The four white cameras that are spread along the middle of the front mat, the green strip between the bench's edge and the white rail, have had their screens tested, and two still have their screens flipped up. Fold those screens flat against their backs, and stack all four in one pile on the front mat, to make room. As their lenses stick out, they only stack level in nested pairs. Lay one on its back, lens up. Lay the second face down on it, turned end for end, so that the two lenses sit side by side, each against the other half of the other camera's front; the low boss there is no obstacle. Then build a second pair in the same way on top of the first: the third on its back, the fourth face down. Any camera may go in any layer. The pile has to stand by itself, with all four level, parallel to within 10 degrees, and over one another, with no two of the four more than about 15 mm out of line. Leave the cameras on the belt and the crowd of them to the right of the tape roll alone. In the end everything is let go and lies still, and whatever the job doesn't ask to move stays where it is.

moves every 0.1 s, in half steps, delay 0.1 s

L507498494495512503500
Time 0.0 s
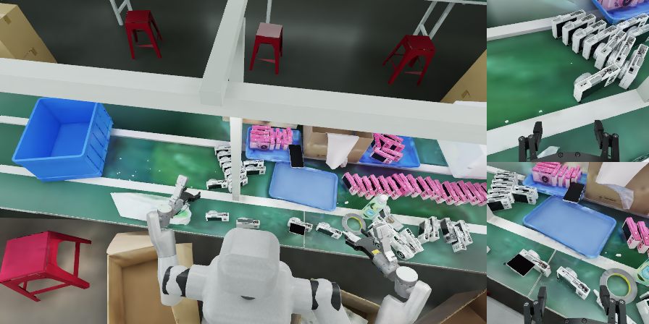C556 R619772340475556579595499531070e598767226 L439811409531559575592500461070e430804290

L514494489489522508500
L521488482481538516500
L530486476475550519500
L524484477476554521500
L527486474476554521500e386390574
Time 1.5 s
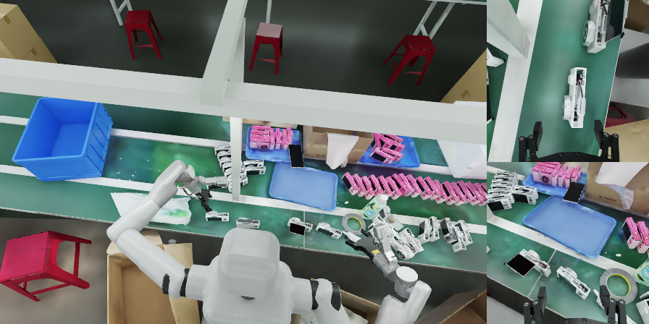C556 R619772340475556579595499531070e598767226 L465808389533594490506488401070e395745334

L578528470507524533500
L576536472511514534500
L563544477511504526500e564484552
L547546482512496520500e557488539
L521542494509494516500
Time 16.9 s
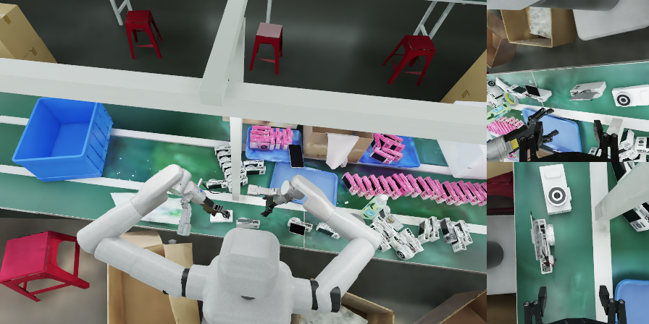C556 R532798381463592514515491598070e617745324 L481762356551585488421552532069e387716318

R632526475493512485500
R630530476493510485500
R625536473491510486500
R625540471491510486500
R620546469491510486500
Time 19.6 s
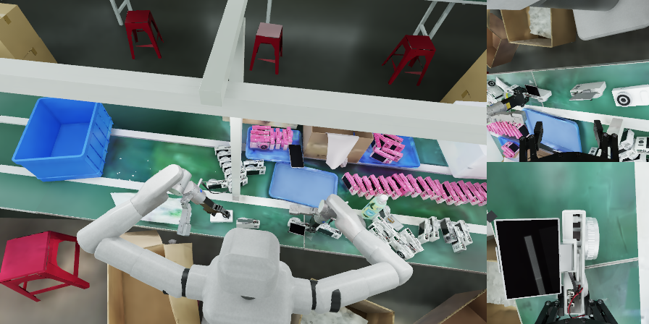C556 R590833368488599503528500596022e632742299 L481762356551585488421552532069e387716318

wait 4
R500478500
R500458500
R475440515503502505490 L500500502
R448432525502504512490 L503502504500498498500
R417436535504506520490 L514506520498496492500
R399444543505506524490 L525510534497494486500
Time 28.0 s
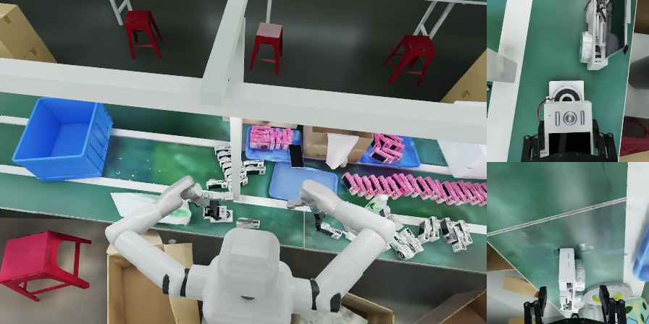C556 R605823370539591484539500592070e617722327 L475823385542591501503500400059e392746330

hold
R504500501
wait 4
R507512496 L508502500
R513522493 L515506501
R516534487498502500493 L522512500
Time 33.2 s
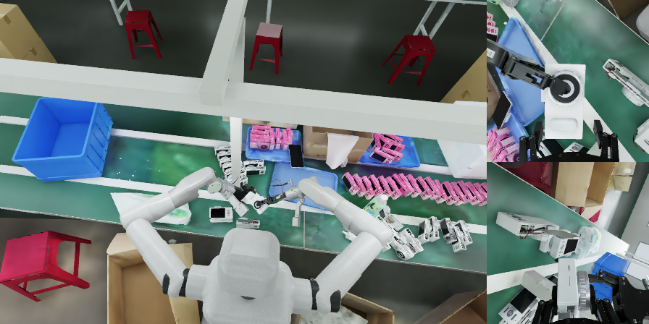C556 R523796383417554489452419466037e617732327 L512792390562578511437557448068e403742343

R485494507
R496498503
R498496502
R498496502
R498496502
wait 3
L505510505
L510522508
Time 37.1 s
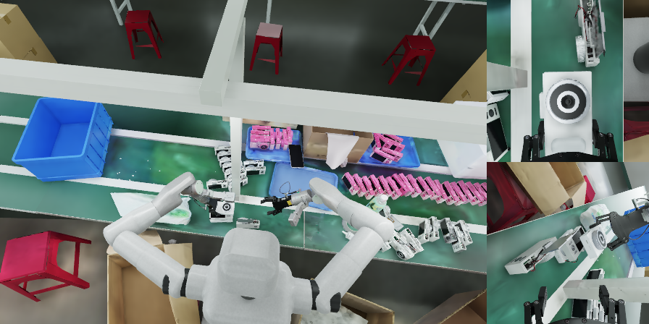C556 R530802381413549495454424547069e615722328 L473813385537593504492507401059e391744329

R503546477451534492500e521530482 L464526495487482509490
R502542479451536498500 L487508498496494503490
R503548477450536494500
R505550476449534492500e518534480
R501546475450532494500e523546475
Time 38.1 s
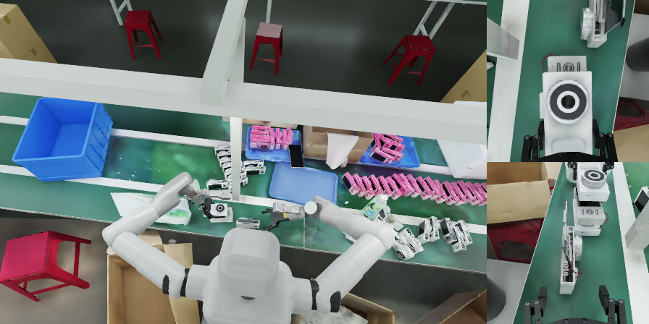C556 R530823373418557503500495600069e620732324 L466818384532595500503499400059e391744328

R497526495492506500500 L498498502
R501514496
R502504500
R502504500
R502504500
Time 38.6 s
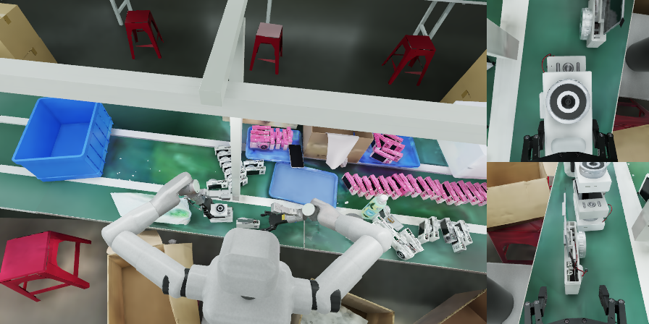C556 R529826372418557502503501600069e620736324 L466818385531595500503499400059e391743329

R502504500
R502504500
hold
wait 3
R490508500500500500494 L506502501
R480514500500500500495 L515506501
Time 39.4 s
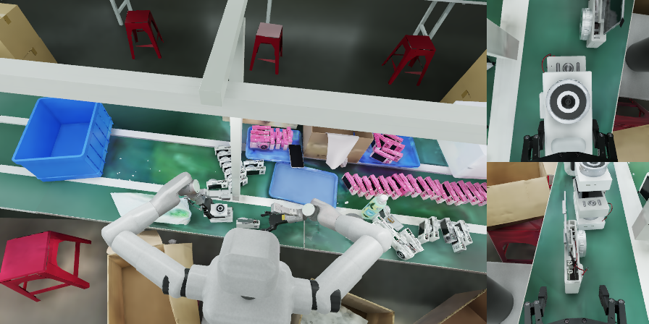C556 R529827372418557502503500600068e619737324 L466818385531595500503499400059e391743329

R469520498500498500483 L526512499
R463524499500498500486 L531516500
R467522499500500500491 L526516499
R475518497 L522516500
R487510498500500500460 L514516499
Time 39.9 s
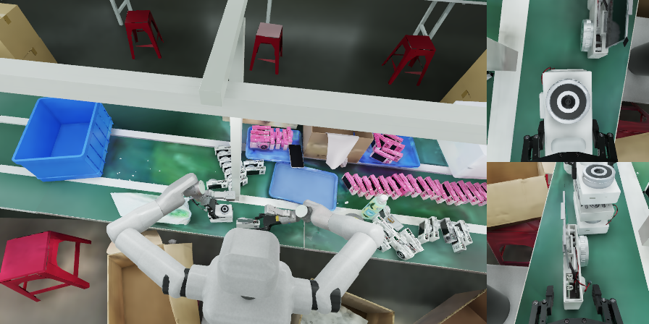C556 R521832372418557503503500600052e616740328 L472821385531595501503500400059e393744332

R496502499500498500460 L508516500
R500500500500500500461 L502512500
R500498500500500500479 L500510500
R500498500500500500479 L500508500
R500498500500500500479 L500504500
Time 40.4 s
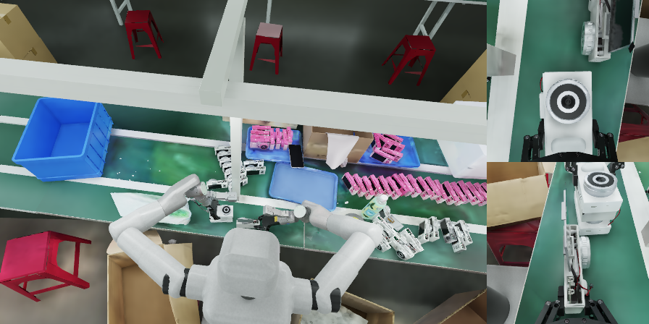C556 R520833372418558502503500600022e615741328 L473823385532595501503500400059e394746333

hold
hold
R500482500 L500502500500500500514
R500464500 L500500500500500500511
R506442501490504502490 L498492498500500500509
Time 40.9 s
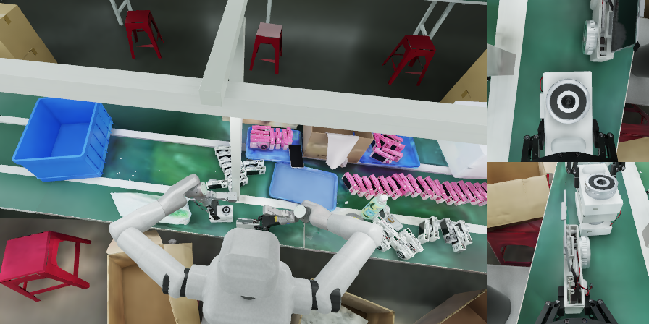C556 R520831371418558502503501600022e615740328 L473823385531595501503500400063e394745333

R512430500478508504490 L496486499
R520432500469514508490 L492468502
R526440497461516510490e526496468 L492454502
R531452494455520509490e526504466 L505440503507506493487
R531456494449524510490 L518436500510510488487
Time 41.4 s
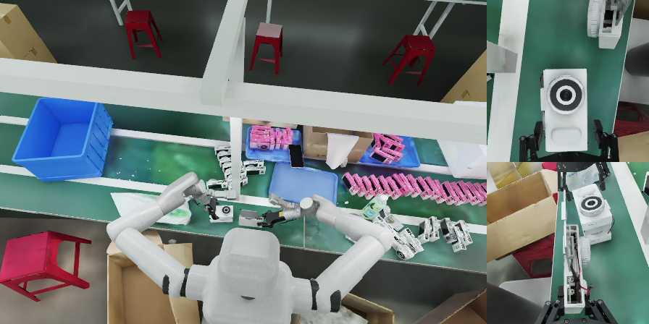C556 R524816369415553495512529595022e621735323 L473817384532595500502499400067e393744332

R534460489447522511490 L538442498514518479468
R535458491447522511490 L556448497518524470474
R533460493449522510490 L569460498521528463461
R533462493453520510490e518508470 L578468501523532461473
R529468494461516508490e517510472 L581474508524534458480
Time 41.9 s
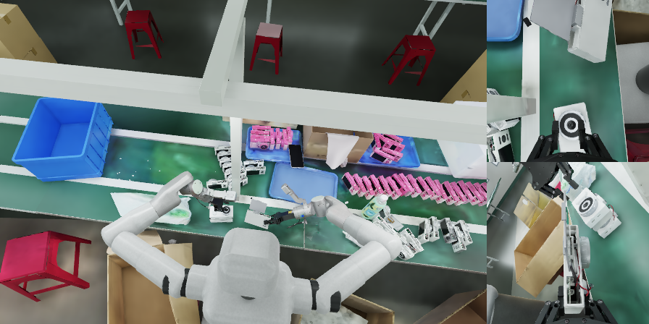C556 R532805365409540489523572566022e625734317 L487803384556582505483518403019e391743329

R524474495465516509490 L583476516524532458492
R514488497480508504490 L582482522521530461493
R506498501 L581486528521532461500e542552538
L575494530518526468500e548554537
L568504525511518475500
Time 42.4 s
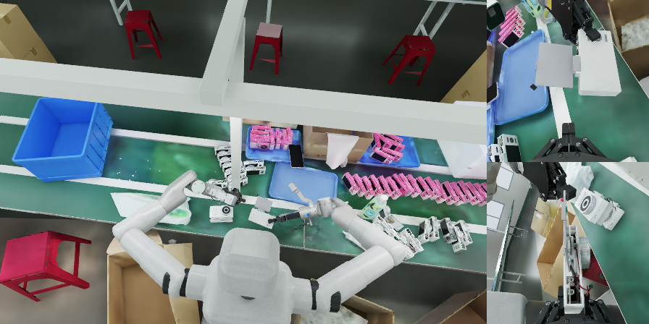C556 R535801364407534489524584549022e627735313 L508796389583556499467547418000e397751334

L556508515507510484500
L545512509504506491500
L523508501
L506506501
hold
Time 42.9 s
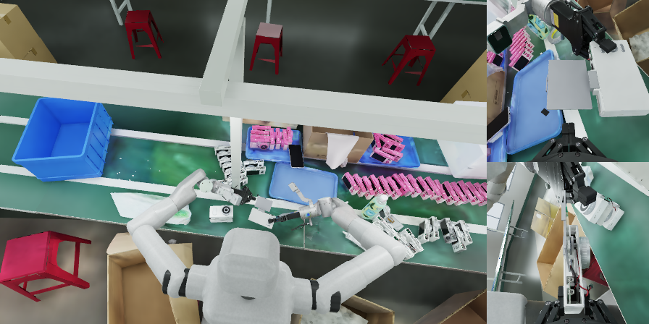C556 R536801365407534489524584549022e627735313 L519798392588546495466555424000e405758340

hold
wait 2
L519498492
L540494484
L540472478500500500514
L530452478500500500506
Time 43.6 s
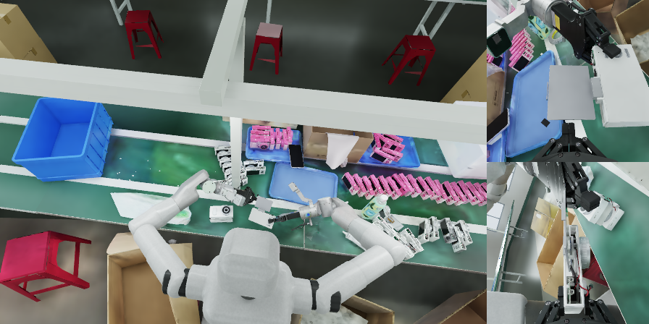C556 R536801365407534489524584549022e627735313 L523797390588547495467555423001e405758341

L509436476502500500512
L492428471502500502509
L489440455506494509540
L485460446512486518536e464480473
L494496442514482528540e478488482
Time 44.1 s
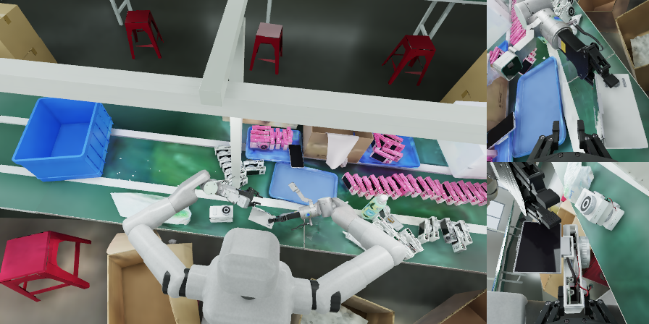C556 R535801365407534489524584549022e627735313 L524785383585552501467554422033e402753340

L505522446515478534528
L514536456514484530517
L520538467511490522506
L515532474507492513500
L514522467504496507500
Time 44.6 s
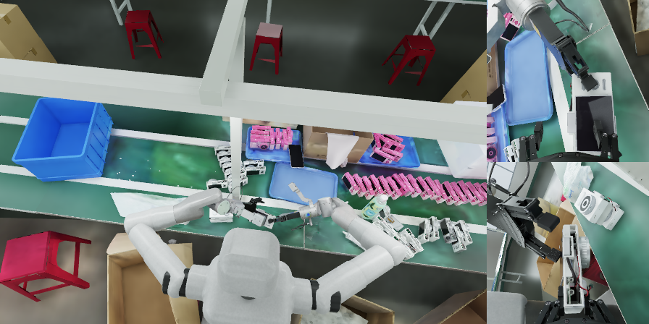C556 R536801365407534489525584549022e627735313 L525792374568570521467555423068e403752341

L512514461501498506500
L519508453501498506500
L526506456504496507500
L532506457504498507500
L523500473
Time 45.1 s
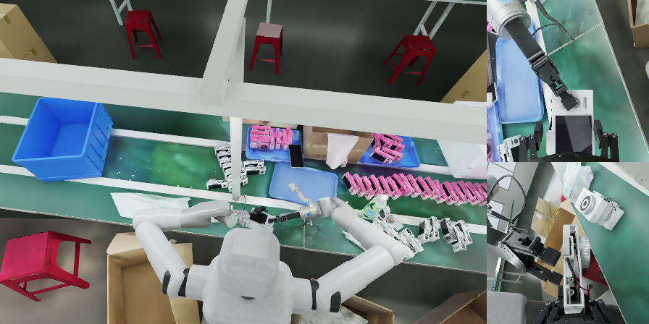C556 R536801365407534489525584549022e627735313 L529796365562574526468554422068e409754345

L510498490
hold
hold
L504510507
L507520515
L507528515
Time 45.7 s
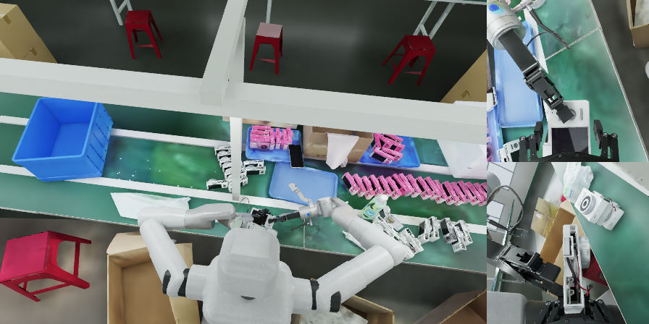C556 R536801365407534489525584549022e627735313 L532797364561574526466555423068e412755347

L505528515
L504520509
L501510504
L500502500500500500460
L500502500500500500460
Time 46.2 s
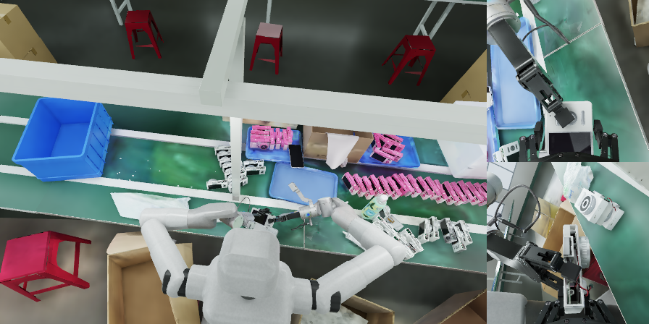C556 R536801365407534489525584549022e627735313 L533801366561575526466554423064e413757347

L500500500500500500460
L500500500500500500460
L500500500500500500460
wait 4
R502500500500500500514
R502500500500500500512
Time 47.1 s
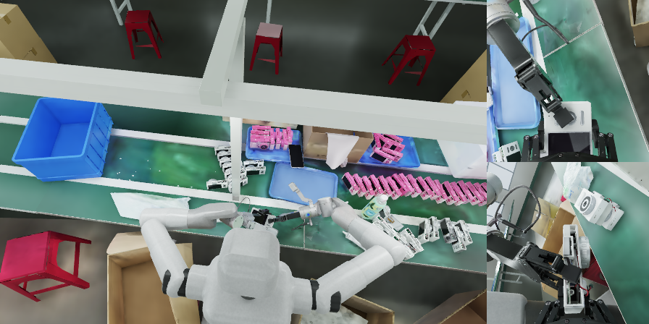C556 R536801365407534489525584549023e627735313 L533801366561575526466554423060e413757347

R508496500500500500540
R517496503500500500539
R532490506502502498527 L485500505496498503490
R545484509503502495509 L469500510491494504490
R555470509506502491500 L442498524485488507490
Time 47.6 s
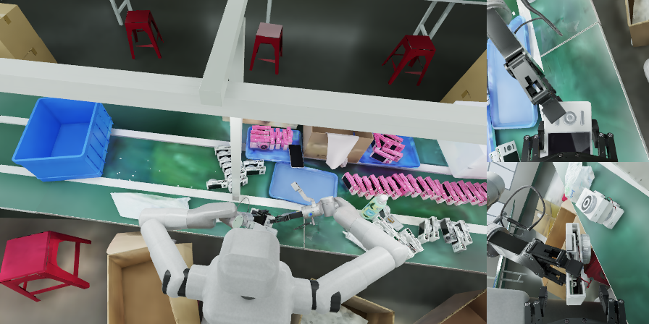C556 R539799364407534488524584549069e628733311 L531802366560576524466552421060e412756346

R561458510507502486500 L421498532480484510490
R553450510511502482500 L397500543474478511490
R541450510512502479500 L381502549470474512490
R522464508510500490500e511494473 L372506553469470510490
R509484506e504506489 L373508550471470508490
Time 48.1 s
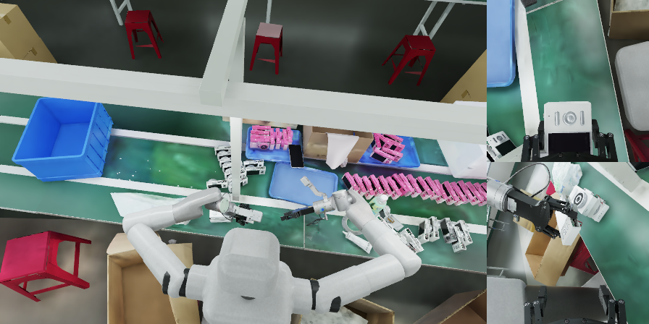C556 R551789366412547491535576554069e632728303 L507804373549586513476528407060e401750339

L379514547471470506490
R504504499 L385514546472470504490e467494460
L402514538476474503490e477500468
L419516531480476500490
L457508517490486500490
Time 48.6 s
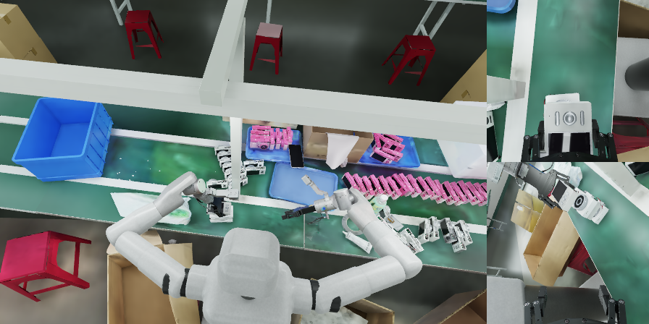C556 R551788366412547492535576555069e632728302 L480808383543590502499502400060e392747330

L483502508
hold
hold
L506500499
L514502499
L524508499
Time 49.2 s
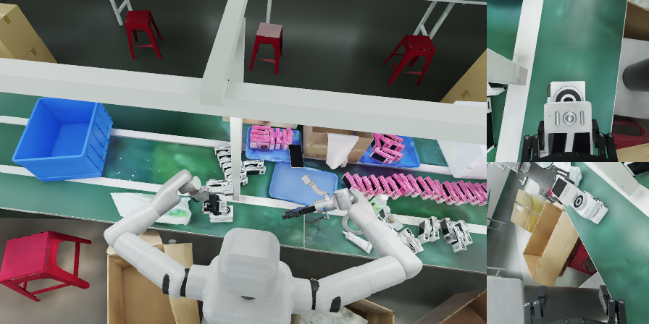C556 R551788366412547492535576555069e632728302 L476809385543590501503500400060e391747329

L530512498
L526514499
L520516498
L512516498
L507514496
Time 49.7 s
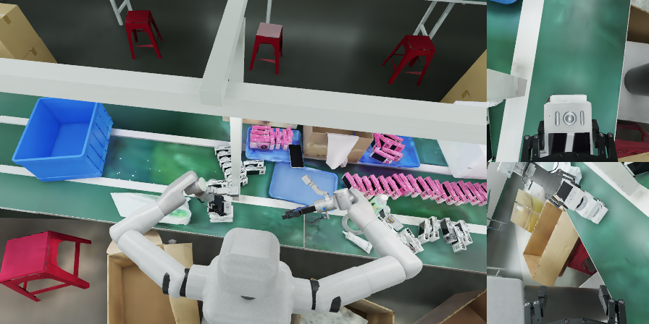C556 R551788366412547492535576555069e632728302 L482812385543590502503500400060e394749332

L502512500
L502510500
L500504500
L502502498
hold
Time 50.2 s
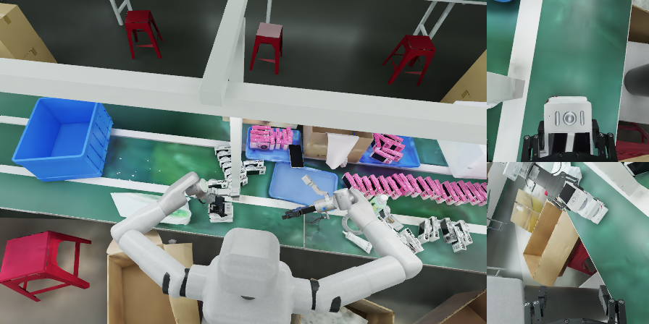C556 R551788366412547492535576555069e632728302 L482814385543590501503500400060e394750332

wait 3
L500498500500500498514
L500498500500500498511
L494492501500500500509
L492488500
L490470502
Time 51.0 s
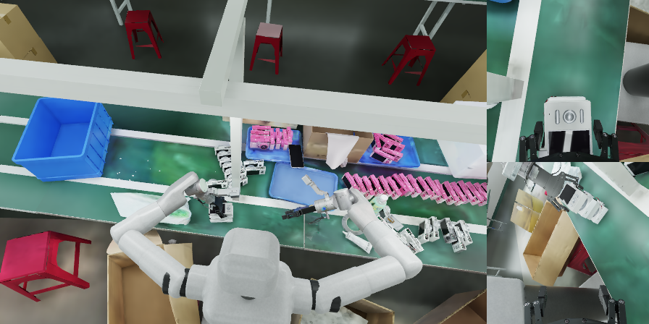C556 R551788366412547492535576555069e632728302 L482813385544590501503499400068e394749332

L488456502
L478438504
L468430504
L456424507
L451424508
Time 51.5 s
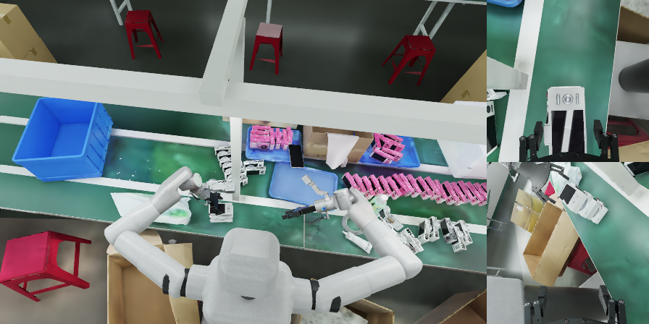C556 R551788366412547492535576555069e632728302 L477801384543590500502498400069e391744329

L447436509
L447446511e482464473
L467470507e489472484
L487488507
hold
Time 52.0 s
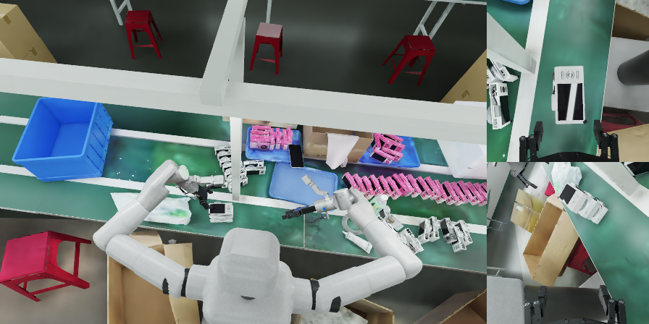C556 R551788366412547492535576555069e632728302 L466789386543590501503500400069e387737324

hold
hold
hold
hold
hold
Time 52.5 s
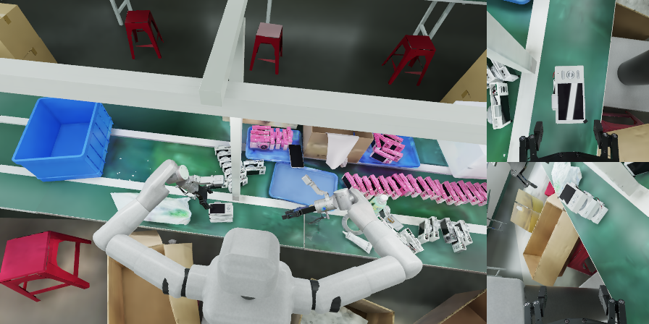C556 R551788366412547492535576555069e632728302 L466788386543590501503500400069e387737324

hold
hold
hold
hold
hold
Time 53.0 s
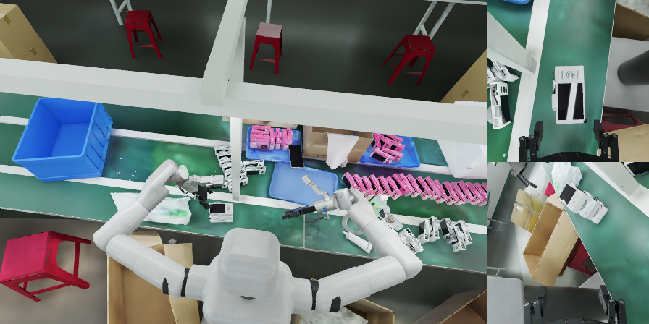C556 R551788366412547492535576555069e632728302 L466788386544590501503500400069e387737324

hold
hold
hold
hold
hold
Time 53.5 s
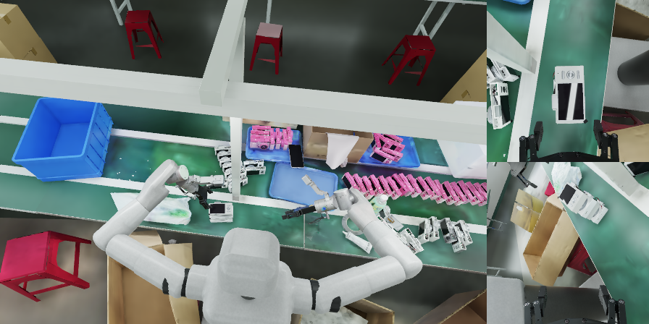C556 R551788366412547492535576555069e632728302 L466788386544590501503500400069e387737324

done
